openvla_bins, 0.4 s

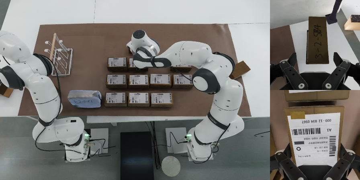R 26 -190 1268, 1 36 93, 4 -93 36, 88. L -907 -148 1066, -15 83 54, -96 -25 12, 88. Camera 1135, -1 -37 -93

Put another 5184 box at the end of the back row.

129 118 98 124 120 127 255 123 147 139 128 128 128 255
